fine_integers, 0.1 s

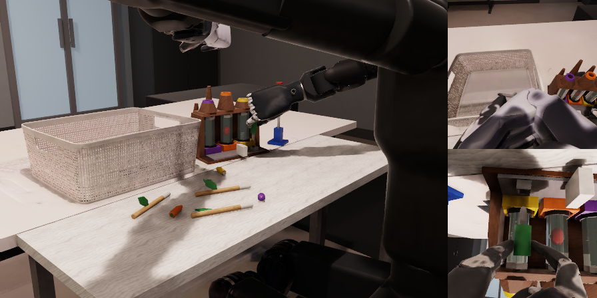R 539 -131 83, 77 -16 -62, 17 98 -5, 17, tips 7 97 169, 8 139 178, -12 101 122, -23 102 122, -37 101 124. L 469 136 304, 84 -7 -53, -9 -100 0, 41, tips 29 103 164, 31 167 168, 30 111 106, 50 114 101, 65 118 97. Camera -250 746 357, 69 -67 -28, -70 -72 0
53850,-13136,8309,1572,22366,-1494,1660,655,9710,16929,839,13869,17828,-1225,10136,12205,-2310,10191,12153,-3697,10141,12359,46916,13628,30362,27104,-1144,14977,4064,2910,10313,16379,3073,16658,16829,3011,11124,10635,4955,11391,10104,6528,11764,9679

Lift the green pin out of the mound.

53884,-13355,8552,1544,22344,-1549,0,654,9708,16930,839,13872,17829,-1225,10136,12205,-2310,10191,12153,-3697,10141,12359,46930,13622,30373,27099,-1127,14975,4540,2909,10400,16366,3074,16601,16825,3011,11124,10634,4955,11391,10104,6528,11764,9679
